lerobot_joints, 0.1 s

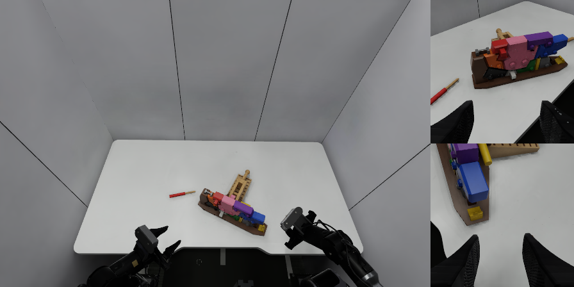R joints 25 44 -28 1 42 -27, 182 -221 179, 54 27 -80, 70 -67 25, 35. L joints -30 9 -16 -16 38 20, 124 185 217, 65 -62 -44, -69 -73 0, 56. Camera -101 59 970, 63 -2 -77, 0 -100 2
{"right_j1.pos": 24.7, "right_j2.pos": 43.6, "right_j3.pos": -27.7, "right_j4.pos": 0.5, "right_j5.pos": 42.4, "right_j6.pos": -27.2, "right_grip.pos": 35, "left_j1.pos": -29.6, "left_j2.pos": 9.4, "left_j3.pos": -15.9, "left_j4.pos": -16.3, "left_j5.pos": 37.9, "left_j6.pos": 19.5, "left_grip.pos": 56}

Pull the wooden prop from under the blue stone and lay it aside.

{"right_j1.pos": 25.7, "right_j2.pos": 32.1, "right_j3.pos": -23.7, "right_j4.pos": 6.8, "right_j5.pos": 39.8, "right_j6.pos": -24.3, "right_grip.pos": 35, "left_j1.pos": -29.6, "left_j2.pos": 9.4, "left_j3.pos": -15.9, "left_j4.pos": -16.3, "left_j5.pos": 37.9, "left_j6.pos": 19.5, "left_grip.pos": 56}
